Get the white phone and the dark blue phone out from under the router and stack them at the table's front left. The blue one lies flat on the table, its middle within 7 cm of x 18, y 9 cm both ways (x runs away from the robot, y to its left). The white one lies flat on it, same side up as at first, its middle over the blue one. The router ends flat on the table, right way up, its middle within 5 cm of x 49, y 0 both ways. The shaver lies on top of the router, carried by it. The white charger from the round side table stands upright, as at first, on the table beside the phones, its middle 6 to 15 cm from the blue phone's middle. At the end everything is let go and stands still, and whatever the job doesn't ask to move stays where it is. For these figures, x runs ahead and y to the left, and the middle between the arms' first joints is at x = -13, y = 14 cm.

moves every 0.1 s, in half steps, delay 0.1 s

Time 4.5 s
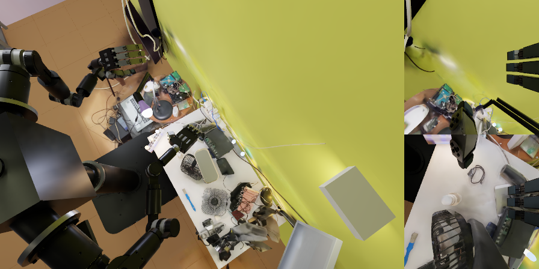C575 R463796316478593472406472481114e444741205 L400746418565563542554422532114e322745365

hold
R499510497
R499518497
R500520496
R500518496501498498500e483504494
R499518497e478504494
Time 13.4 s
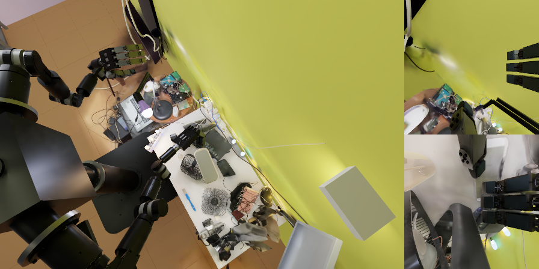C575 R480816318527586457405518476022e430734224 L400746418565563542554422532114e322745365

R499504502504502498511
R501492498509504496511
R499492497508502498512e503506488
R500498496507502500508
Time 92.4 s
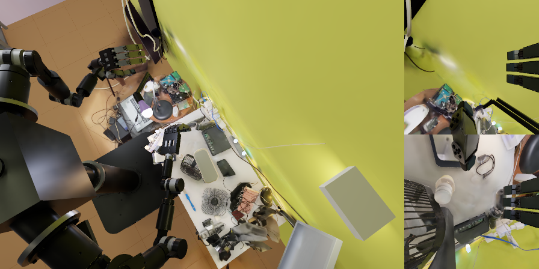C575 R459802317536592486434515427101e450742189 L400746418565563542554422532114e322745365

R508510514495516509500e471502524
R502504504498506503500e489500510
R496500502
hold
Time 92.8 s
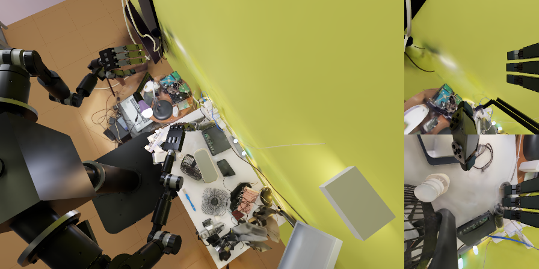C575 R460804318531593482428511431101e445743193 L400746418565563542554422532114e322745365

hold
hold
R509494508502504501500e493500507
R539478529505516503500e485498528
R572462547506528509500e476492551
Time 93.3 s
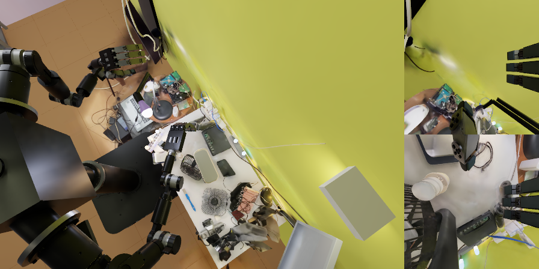C575 R464802320530593481425511435101e443742197 L400746418565563542554422532114e322745365

R582458553509536520500e470486568
R582466546507540523500e464480574
R562482533503538525500e464476574
R534498525503534530500e469474565
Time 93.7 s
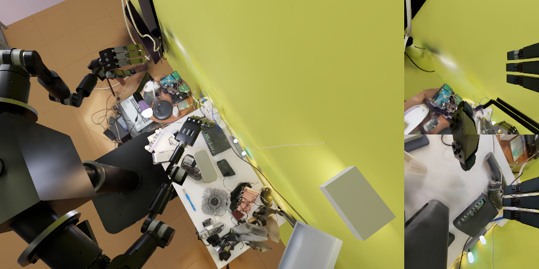C575 R480796329513597480410503456101e437740208 L400746418565563542554422532114e322745365

R513506517502526527500e476478551
R498508511502516520500e487486529
R496502507502506508500e496494510
hold
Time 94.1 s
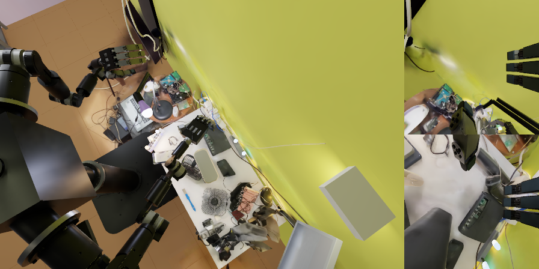C575 R483797332495598480405489471101e432736218 L400746418565563542554422532114e322745365

hold
hold
hold
R502512501500500500515
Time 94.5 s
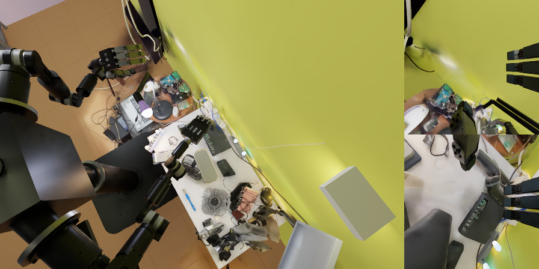C575 R483797332494598480405489471101e433735218 L400746418565563542554422532114e322745365

R502524501500498500515
R503526502
R503520502
R503520499
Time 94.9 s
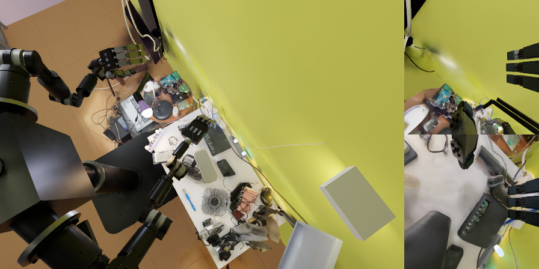C575 R483802333494598480405488470114e436735219 L400746418565563542554422532114e322745365

R503524499
R502518501
R491508492
R482502484
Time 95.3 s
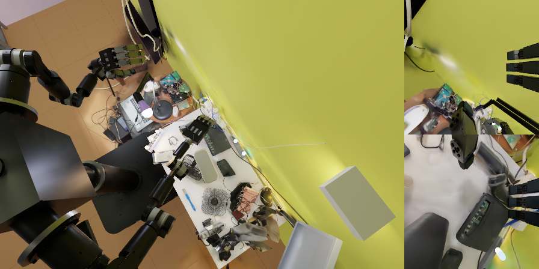C575 R483804333495598481405490470114e437735219 L400746418565563542554422532114e322745365

R476504483
R476502483499498502500
R477502484
R477504484
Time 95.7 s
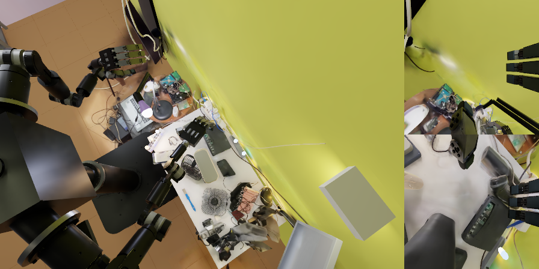C575 R479804329495598481405489470114e433737215 L400746418565563542554422532114e322745365

R476502483
R477502481497498501500
R476502483
R477502484
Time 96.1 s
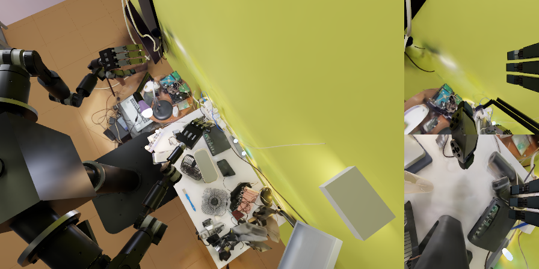C575 R474804326495598480406489469114e429739211 L400746418565563542554422532114e322745365

R477502484
R477500484499498502500
R478500482
R477502481
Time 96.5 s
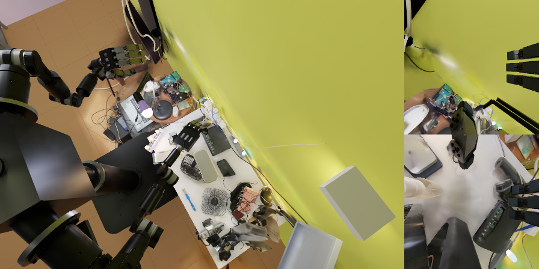C575 R470804322495598480406488468114e424740207 L400746418565563542554422532114e322745365

R478502482
R479502485500498500500
R478502482
R479500480497498501500
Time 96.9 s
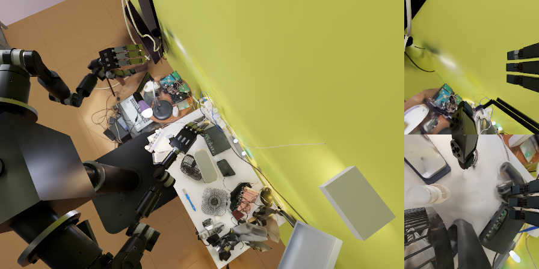C575 R465804319495598480406488468114e420740203 L400746418565563542554422532114e322745365

R479500480
R478502482
R481502486
R484502488
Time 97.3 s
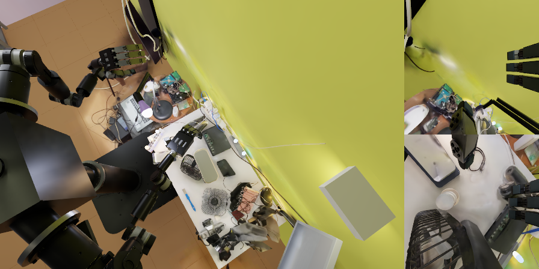C575 R462804315495598479406488467114e417741200 L400746418565563542554422532114e322745365

R498492496
R510482504
R512478507
R512484507
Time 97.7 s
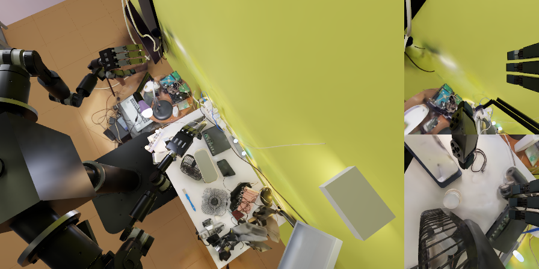C575 R461802314494597478406487467114e415740199 L400746418565563542554422532114e322745365

R512492507
R512494507
R510496506
R510496506
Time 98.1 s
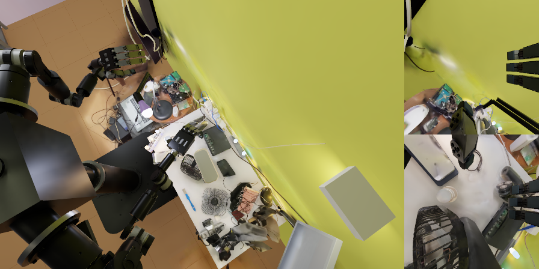C575 R464800316494597478406487467114e415740201 L400746418565563542554422532114e322745365

R509496505
R509496505
R507496504
R507498504
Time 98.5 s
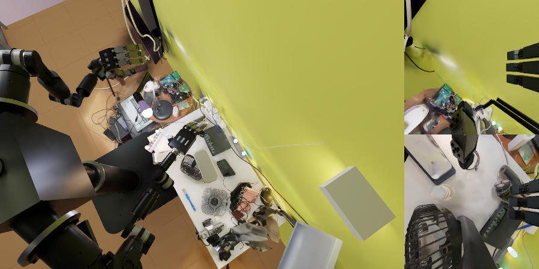C575 R466799317494597478406487467114e417740202 L400746418565563542554422532114e322745365

R505498503
R505498503
R505498503
R505498503
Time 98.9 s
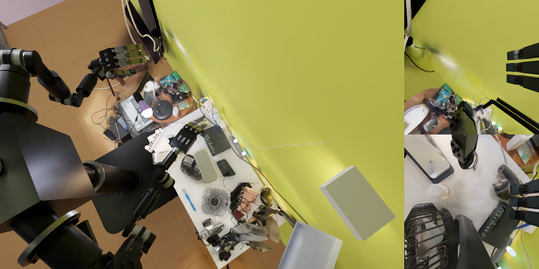C575 R467798318494597478406487467114e417740203 L400746418565563542554422532114e322745365

R503498502
R503498502
R503498502
R503498502
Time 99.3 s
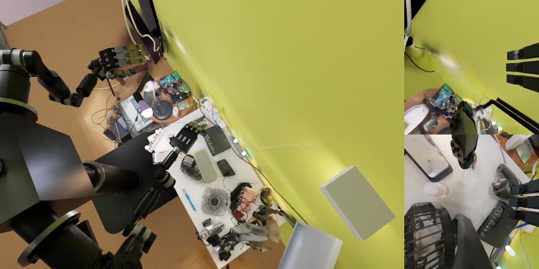C575 R468798318494597478406487467114e418740204 L400746418565563542554422532114e322745365

R503500502
R503498502
R503498502
R503498502
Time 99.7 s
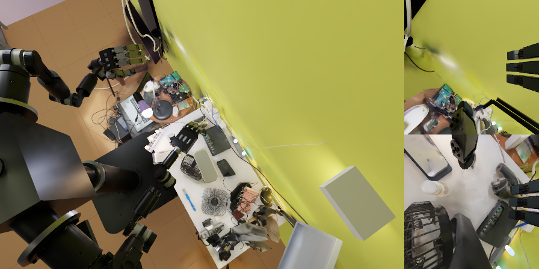C575 R468798319494597478406487467114e418740204 L400746418565563542554422532114e322745365

R505498503
hold
hold
hold
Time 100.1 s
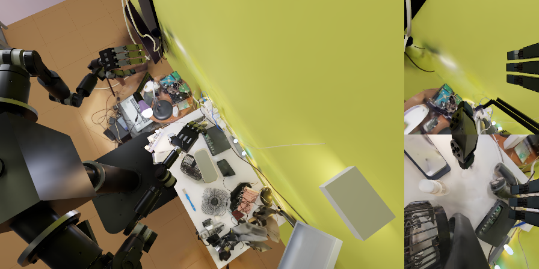C575 R469797319494597478406487467114e420740205 L400746418565563542554422532114e322745365

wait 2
R501506510
R504512521503500499500
R506512525504502498500
R507514523504504498500
R506512525504502498500
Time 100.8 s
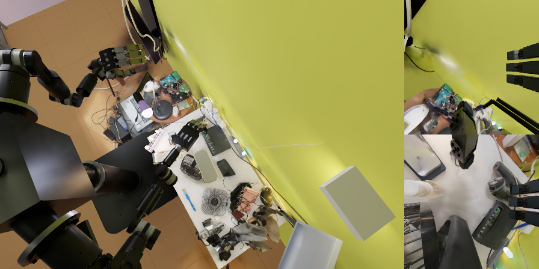C575 R470801324495598480406488468114e423739208 L400746418565563542554422532114e322745365

R503506514
R503512502
R500524500
R503522499
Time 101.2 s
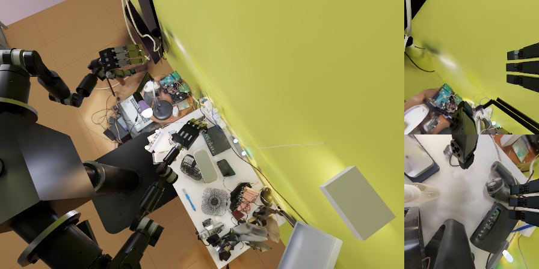C575 R470804326495598481406489468114e425739209 L400746418565563542554422532114e322745365

R493508493
R482502484
R478502482
R478502482
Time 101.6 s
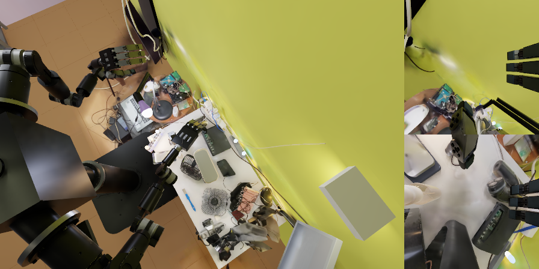C575 R468804324496598482406490468114e425740207 L400746418565563542554422532114e322745365

R479500485499498502500
R480500483
R479500480
R478502479
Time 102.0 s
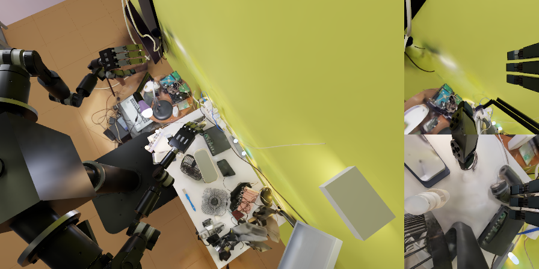C575 R464804320496598481406490467114e421740204 L400746418565563542554422532114e322745365

R479502480
R480500483497498501500
R480500483
R478500482
